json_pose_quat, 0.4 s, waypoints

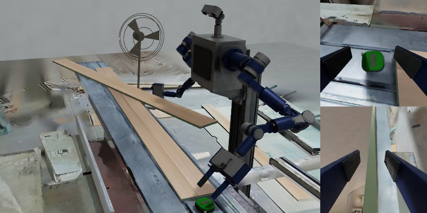R 150 -891 18, 75 -66 -1, -2 0 -100, 49. L 375 651 93, 76 9 -64, 13 -99 0, 86. Camera 950 1673 865, -32 -88 -34, -94 35 0
{"right": {"position": [0.150, -0.891, 0.018], "rotation": [0.284, -0.295, 0.648, -0.642], "gripper": 0.049}, "left": {"position": [0.375, 0.651, 0.093], "rotation": [0.025, -0.904, -0.058, -0.423], "gripper": 0.086}}

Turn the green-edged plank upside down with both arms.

{"right": {"position": [0.166, -0.886, 0.019], "rotation": [0.283, -0.290, 0.650, -0.643], "gripper": 0.050}}
